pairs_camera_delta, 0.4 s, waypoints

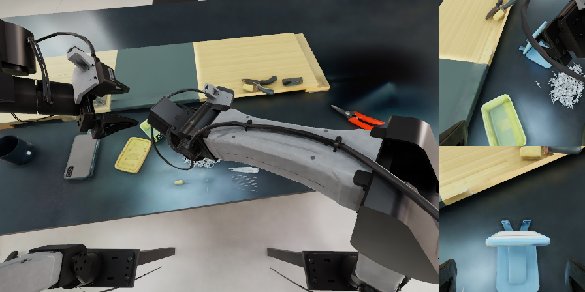R -1 -68 525, 24 -37 90, 95 30 -13, 84. L -201 -89 419, 70 -6 71, 35 90 -27, 85. Camera 518, -1 -44 -90

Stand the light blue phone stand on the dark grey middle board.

R: position x=+12 y=-8 z=+32 rotation rx=-0.4 ry=-0.4 rz=-0.2 grip=+1 | L: position x=+0 y=+1 z=+0 rotation rx=+0.0 ry=+0.5 rz=-0.3 grip=-1
